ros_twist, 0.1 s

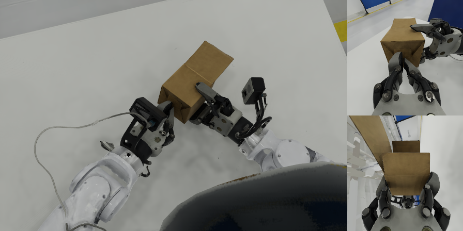R 448 -80 130, 82 58 -1, -15 21 -97, 94. L 434 -18 137, 56 -79 -26, -82 -58 1, 0. Camera 171 49 1025, 27 -8 -96, -27 -96 0

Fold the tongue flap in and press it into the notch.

right_twist: {linear: {x: 0.005, y: -0.002, z: -0.001}, angular: {x: 0.00, y: 0.00, z: 0.00}}
right_gripper: {position: 0.070}
left_twist: {linear: {x: 0.012, y: -0.016, z: -0.006}, angular: {x: 0.00, y: 0.00, z: 0.00}}
left_gripper: {position: 0.000}
